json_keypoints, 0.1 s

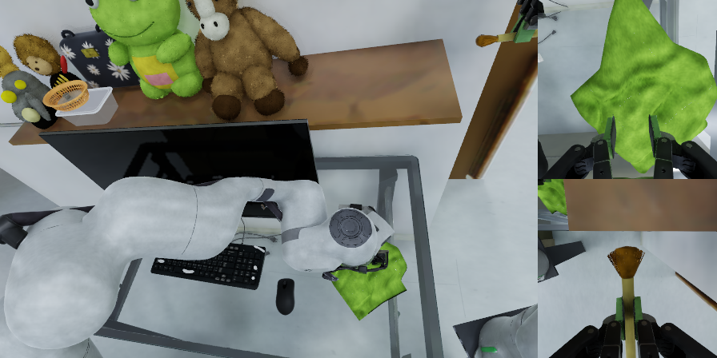R 434 -483 517, 6 12 -99, 95 -31 2, 12. L 265 -112 85, 18 -8 -98, -36 -93 1, 41. Camera -27 -18 910, 61 8 -79, -18 -95 -24
{"right": {"points": [425.8, -497.6, 635.5, 418.2, -477.7, 516.3, 448.8, -487.6, 517.0]}, "left": {"points": [243.1, -102.1, 202.2, 254.3, -140.5, 85.0, 276.3, -83.5, 84.3]}}

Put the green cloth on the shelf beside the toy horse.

{"right": {"points": [434.0, -500.6, 642.1, 429.0, -484.0, 523.0, 448.0, -490.3, 523.0]}, "left": {"points": [246.5, -109.1, 202.7, 261.0, -147.1, 85.7, 282.6, -89.6, 85.8]}}
